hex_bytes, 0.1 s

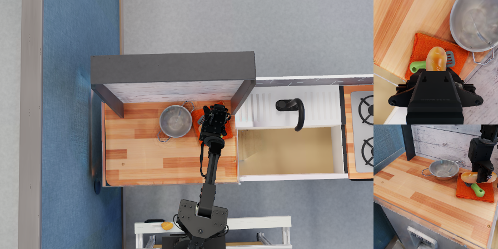R 76 1107 116, -1 100 1, -59 -1 81, 33. Camera 1156, 0 100 10, 100 0 0

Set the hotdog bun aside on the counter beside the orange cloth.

86178E7FC8128148B4915
